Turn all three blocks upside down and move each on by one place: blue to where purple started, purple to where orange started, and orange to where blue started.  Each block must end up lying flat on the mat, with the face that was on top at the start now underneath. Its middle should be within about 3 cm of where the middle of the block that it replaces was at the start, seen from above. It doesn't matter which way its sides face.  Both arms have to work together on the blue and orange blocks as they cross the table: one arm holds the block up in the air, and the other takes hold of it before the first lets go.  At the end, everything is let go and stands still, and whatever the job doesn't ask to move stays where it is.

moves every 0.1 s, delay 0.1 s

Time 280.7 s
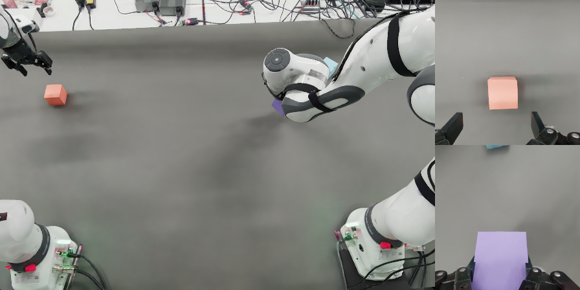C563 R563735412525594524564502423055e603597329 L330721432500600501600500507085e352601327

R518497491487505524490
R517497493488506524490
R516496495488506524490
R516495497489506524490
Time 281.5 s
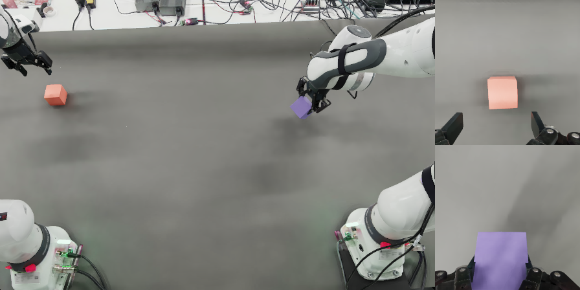C563 R579736406480598493554505416055e617593327 L330721432500600501600500507085e352601327

R512490502487506525490
R511491506487506526490
R512494508487506526490
R513500511486506527490
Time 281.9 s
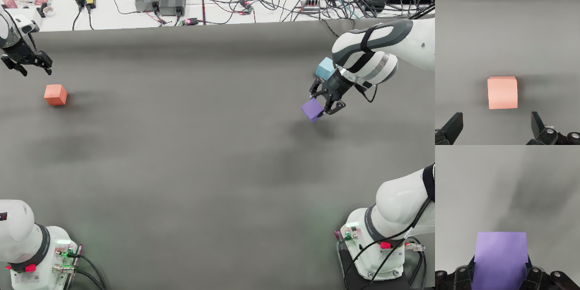C563 R587734402459589480549504413055e622594328 L330721432500600501600500507085e352601327

R514504513486506527490
R515513515486507527490
R515520516486507527490
R510528517490506522490
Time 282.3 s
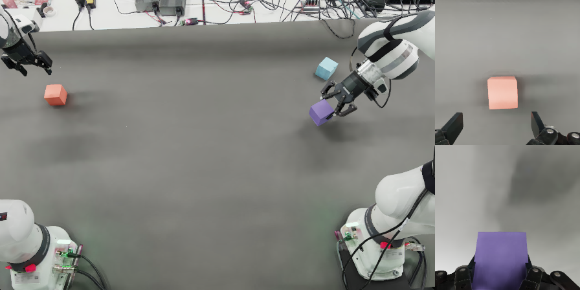C563 R594734399439573470545500410055e629598337 L330721432500600501600500506085e352601327

R504532519494504516490
R498530520497503511490
R494524519498502508490
R493517519499502506490
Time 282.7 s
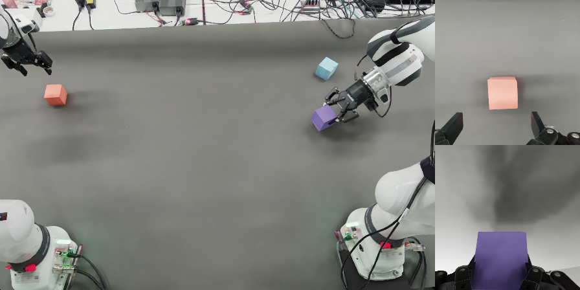C563 R598743399429562466542498409055e635607348 L330721432500600501600500506085e352601327

R495512518500503505490
R495509518500503504490
R496509517500503504490
R496511517500503504490
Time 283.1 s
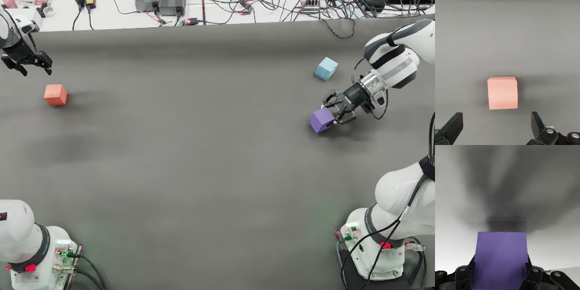C563 R597746399428560465543498410055e636610352 L330721432500600501600500506085e352601327

R496512517501503504490
R496514516501503504490
R497512516501503503490
R497509517501503503490
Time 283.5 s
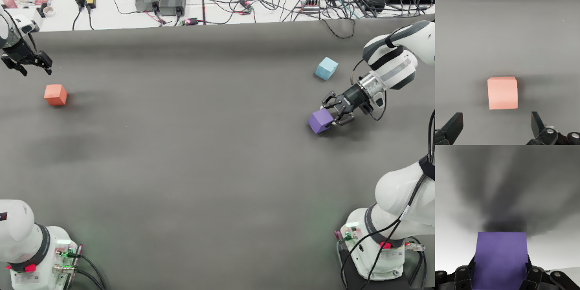C563 R597748399428559464543498410055e636611353 L330721432500600501600500506085e352601327

R498507518501503502490
R498506518501503502490
R498506517501503502490
R497506516501503502490
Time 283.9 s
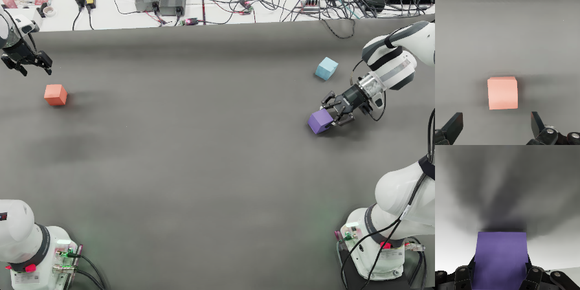C563 R597749400428559464543498410055e636612354 L330721432500600501600500506085e352601327

R497506516501503502490
R497506516501503502490
R497506516501503502490
R497506516501503502490
R498506513501503502490
R499506509
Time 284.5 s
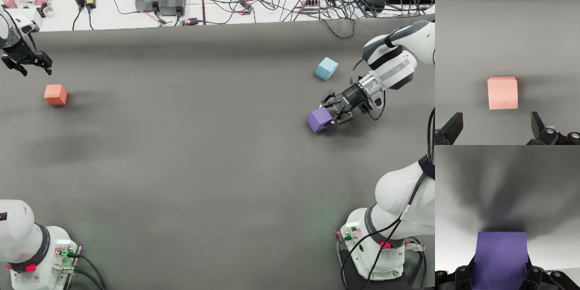C563 R596749402426558466541499409055e636613355 L330721432500600501600500506085e352601327

R499504504
R499501502
R499500502
R499500502
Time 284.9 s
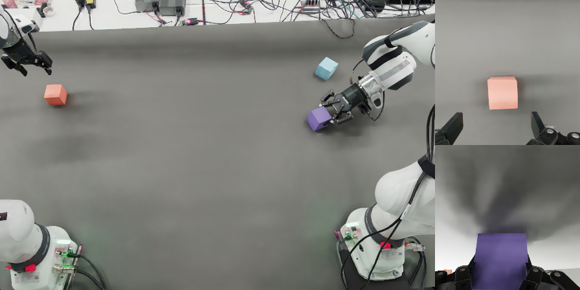C563 R596750403425558467540500408055e637614356 L330721432500600501600500506085e352601327

R499500502
R499500502
hold
hold
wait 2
